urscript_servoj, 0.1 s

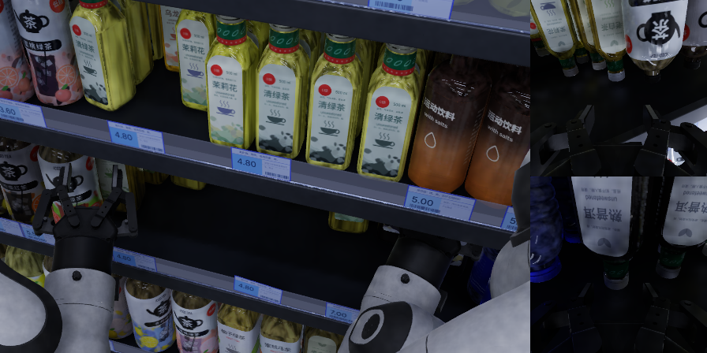R joints -60 49 36 -144 152 75 -74, 580 -347 165, 91 -21 35, 23 97 -1, 56. L joints 48 74 -44 -160 -149 43 26, 445 140 166, 90 33 27, -37 92 14, 55. Camera -116 -291 809, 68 21 -70, 30 -95 0
servoj([-1.0403, 0.8541, 0.6312, -2.5101, 2.6444, 1.3037, -1.2887]) # right
rq_move(87) # right
servoj([0.8377, 1.2893, -0.7623, -2.7923, -2.6082, 0.7421, 0.4534]) # left
rq_move(89) # left

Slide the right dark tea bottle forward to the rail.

servoj([-1.0463, 0.8555, 0.6353, -2.5116, 2.6373, 1.3105, -1.2931]) # right
servoj([0.8756, 1.4207, -0.8064, -2.7703, -2.5904, 0.7169, 0.4404]) # left
rq_move(88) # left
